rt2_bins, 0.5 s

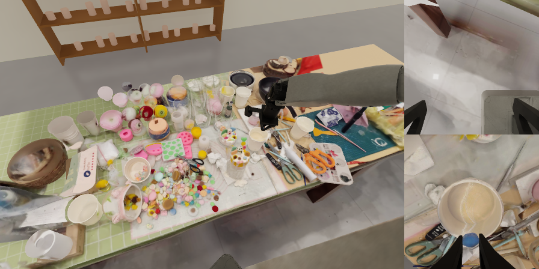R 422 -586 162, 4 2 -100, 64 -77 1, 17. L 327 330 21, 43 0 -90, 0 -100 0, 89. Base. Head -40 54. Camera 182 5 861, 44 -40 -80, -65 -76 2

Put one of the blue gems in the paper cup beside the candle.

0 140 137 99 130 130 129 248 128 128 128 128 128 128 3 128 128 128 128 128
